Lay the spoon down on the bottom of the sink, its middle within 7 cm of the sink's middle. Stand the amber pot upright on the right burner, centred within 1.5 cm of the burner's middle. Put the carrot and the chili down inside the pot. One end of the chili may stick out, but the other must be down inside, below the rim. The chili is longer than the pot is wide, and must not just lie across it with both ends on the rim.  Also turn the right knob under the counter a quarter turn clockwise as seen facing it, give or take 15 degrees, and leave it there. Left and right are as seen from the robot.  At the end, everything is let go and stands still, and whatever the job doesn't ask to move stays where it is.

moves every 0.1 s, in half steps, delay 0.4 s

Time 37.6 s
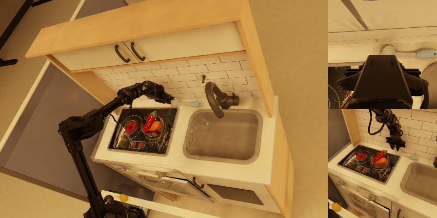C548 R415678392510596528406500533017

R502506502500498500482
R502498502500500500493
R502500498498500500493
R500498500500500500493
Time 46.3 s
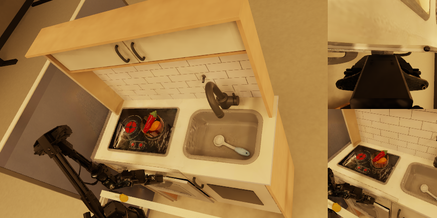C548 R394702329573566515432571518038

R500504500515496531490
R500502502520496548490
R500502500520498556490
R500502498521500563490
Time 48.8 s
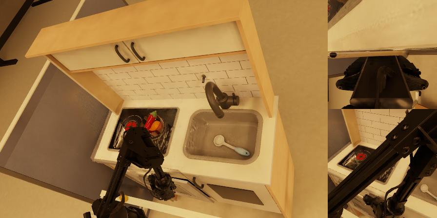C548 R394703330447567552432430520048

R517468473
R521456473493514483500
R520452479486528465500
R497438485484518451500
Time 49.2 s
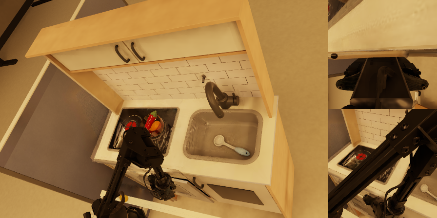C548 R393702329446566552431430519048

R482432489480510440500
R464436500489496447500
R454446510499486457500
R451454516508482467500
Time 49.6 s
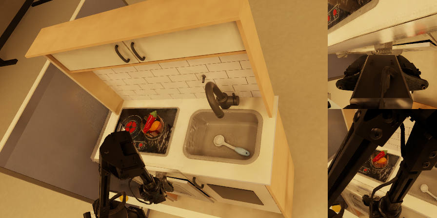C548 R397693325469579552422447533048

R444454519515478474500
R451460516517478483500
R455466514516476489500
R473482505509486495500
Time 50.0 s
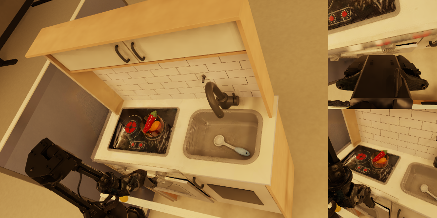C548 R392683325495588547411474538048

R486494501502492500500
hold
hold
hold
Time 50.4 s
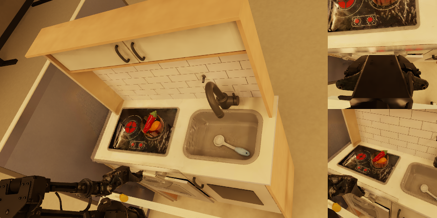C548 R384675329499583556405482525048

hold
hold
hold
hold
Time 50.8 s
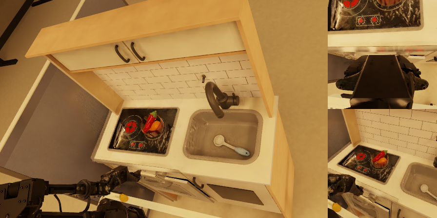C548 R383675329498583556404482524048

hold
hold
hold
hold
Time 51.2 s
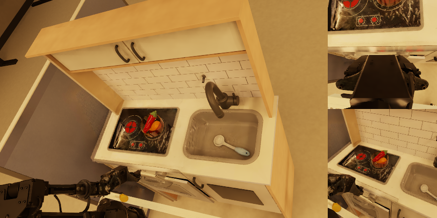C548 R383675329498583556404482524048

hold
hold
hold
hold
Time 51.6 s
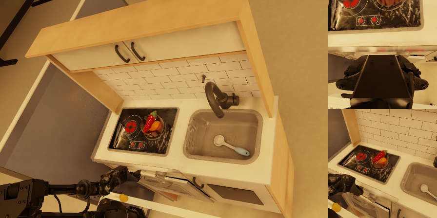C548 R383675329498583556404482524048

hold
hold
hold
hold
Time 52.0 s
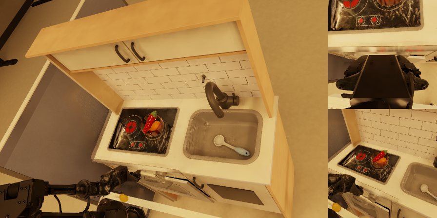C548 R383675329498583556404482524048

done
